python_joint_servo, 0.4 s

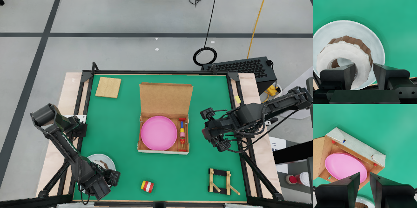R joints 19 68 60 -59 9 -10, -60 -209 182, 3 41 -91, -89 -41 -21, 15. L joints -52 102 69 -58 0 51, -243 272 71, 0 1 -100, -23 -97 -1, 34. Camera -284 9 1012, 40 1 -91, 1 -100 -1
right.servo_j([0.338, 1.183, 1.042, -1.038, 0.159, -0.169])
right.gripper.move(0.015)
left.servo_j([-0.902, 1.776, 1.201, -1.006, -0.006, 0.886])
left.gripper.move(0.034)

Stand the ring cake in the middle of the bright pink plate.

right.servo_j([0.354, 1.118, 1.035, -1.073, 0.166, -0.076])
right.gripper.move(0.016)
left.servo_j([-0.841, 1.755, 1.237, -1.054, -0.005, 1.026])
left.gripper.move(0.030)
